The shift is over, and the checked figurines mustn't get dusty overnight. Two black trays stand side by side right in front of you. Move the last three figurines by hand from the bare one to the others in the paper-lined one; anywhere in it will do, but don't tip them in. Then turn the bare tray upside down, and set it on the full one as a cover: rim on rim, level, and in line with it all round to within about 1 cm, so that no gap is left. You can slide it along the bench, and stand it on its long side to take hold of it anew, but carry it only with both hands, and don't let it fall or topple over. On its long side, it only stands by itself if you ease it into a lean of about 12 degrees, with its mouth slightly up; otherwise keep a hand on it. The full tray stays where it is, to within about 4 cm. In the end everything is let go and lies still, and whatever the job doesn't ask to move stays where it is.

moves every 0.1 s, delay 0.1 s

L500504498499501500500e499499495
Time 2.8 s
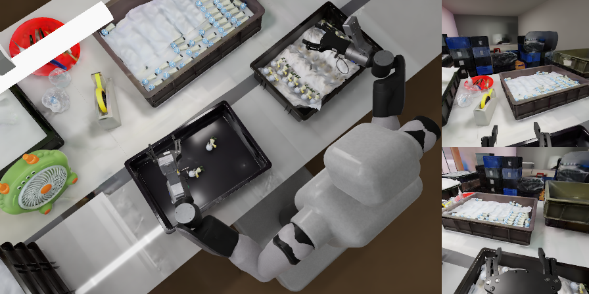C575 R576782432423526558560499580070e642809329 L452781335465528589593502536071e533807238

L502514493495504501500e496495483
L503529484490508501500e491488466
L505541475486511501500e487479453
L507548467482514502500e483469445
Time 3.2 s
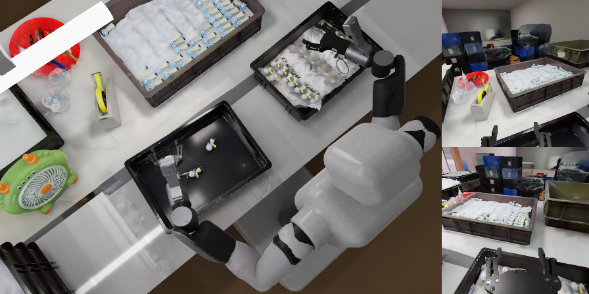C575 R576782432423526558560499580070e642809329 L454788331472535590596506527071e530803229

L510551460479517501500e478459442
L513549456478520499500e474451446
L515543454479521498500e472446454
L516535455480520498500e472445464
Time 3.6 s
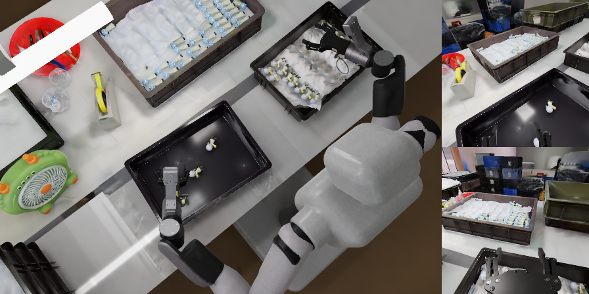C575 R576782432423526558560499580070e642809329 L460806316496558581600510499071e521787209

L516528459482519497500e473447474
L515521467485517497500e474454485
L511515475488513497500e479465492
L506508484492508498500e487479497
